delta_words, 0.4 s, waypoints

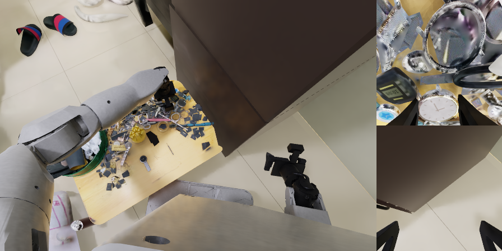R 368 751 122, 10 73 67, 99 -1 -14, 89. L -116 858 443, -2 100 9, -95 1 -31, 42. Base. Head 9 72. Camera 878, 0 95 32, 100 0 0

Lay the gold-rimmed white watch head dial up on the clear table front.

L right 1 up 66 near 19 tipaway 1 ccw 3 tipright 1 close 6 B500500500
